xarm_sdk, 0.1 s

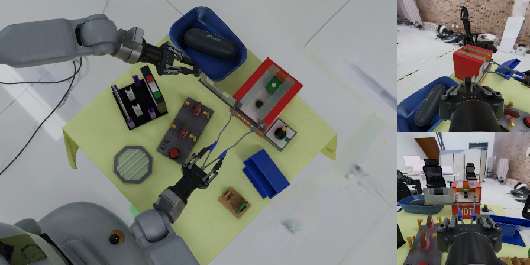R 569 -91 118, 96 9 -27, 10 -100 0, 45. L 681 113 181, 54 -66 -53, -77 -63 0, 19. Camera 361 -228 1448, 15 16 -98, 72 -69 0
right.set_servo_cartesian([569.0, -91.0, 117.9, -179.4, -74.1, 5.0])
right.set_gripper_position(372)
left.set_servo_cartesian([681.4, 113.2, 180.6, 179.6, -58.0, -50.3])
left.set_gripper_position(159)

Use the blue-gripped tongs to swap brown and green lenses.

right.set_servo_cartesian([537.8, -95.2, 121.9, -182.3, -72.7, 8.9])
right.set_gripper_position(352)
left.set_servo_cartesian([681.2, 112.9, 180.6, 179.5, -58.0, -50.3])
left.set_gripper_position(106)
